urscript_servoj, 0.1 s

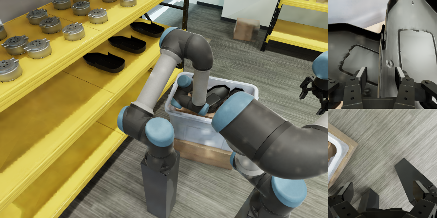R joints -204 -116 115 -88 -90 19, 330 -250 304, -1 1 -100, -69 -73 0, 85. L joints -185 -33 118 -213 -100 9, 627 280 -120, 59 -24 -77, -33 -94 3, 40. Camera -500 -37 952, 60 32 -73, 47 -88 0
servoj([-3.5653, -2.0263, 2.0115, -1.5418, -1.5622, 0.3273]) # right
rq_move(0) # right
servoj([-3.2360, -0.5792, 2.0591, -3.7222, -1.7479, 0.1639]) # left
rq_move(136) # left

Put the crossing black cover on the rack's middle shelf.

servoj([-3.2383, -0.5726, 2.0513, -3.7261, -1.7471, 0.1640]) # left
